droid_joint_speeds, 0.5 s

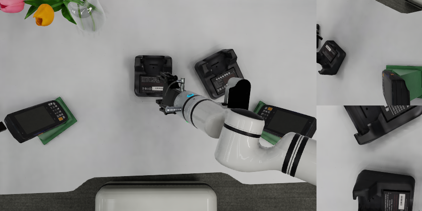R joints 58 97 -154 -71 -128 -37 -15, 411 -19 104, 35 35 -87, -93 5 -35, 54. L joints -5 -56 115 79 58 53 -8, 313 342 200, 33 -49 -81, -46 66 -59, 60. Camera 296 -4 878, 10 -1 -99, -3 -100 0

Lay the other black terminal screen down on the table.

[0.00, 0.00, 0.00, 0.00, 0.00, 0.00, 0.00, 0.12, -0.12, -0.26, 0.13, -0.17, 0.13, -0.12, 0.06, 0.00]
